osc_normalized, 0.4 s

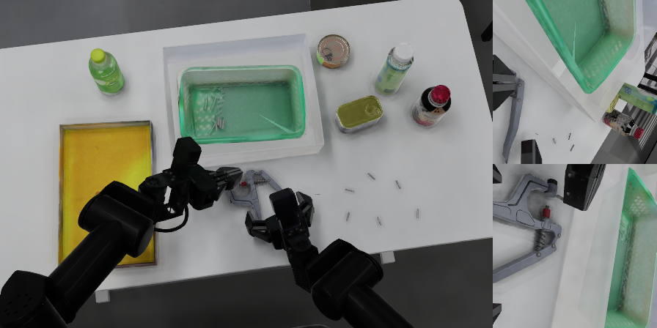R 435 -53 20, 73 24 -64, 31 -95 0, 107. L 489 24 58, 32 -80 -51, -76 -53 36, 3. Camera 144 24 1368, 27 -2 -96, -7 -100 0

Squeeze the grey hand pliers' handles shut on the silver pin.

[0.007, -0.002, 0.000, 0.001, 0.000, -0.003, -1.00, 0.008, -0.016, -0.009, -0.017, -0.003, 0.002, 1.00]
